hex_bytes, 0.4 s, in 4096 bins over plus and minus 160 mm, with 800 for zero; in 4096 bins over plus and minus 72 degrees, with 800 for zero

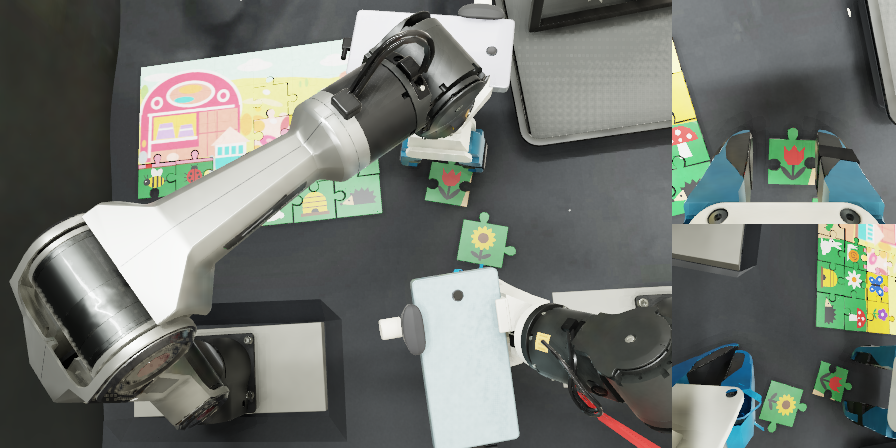R 6 672 55, -52 82 24, -8 -32 94, 0. L 20 676 225, 6 98 17, 99 -3 -16, 56. Camera 703, -16 96 21, 99 16 0

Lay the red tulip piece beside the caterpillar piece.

7FC7FF803800800800FFF8017FF8018018047FE90E
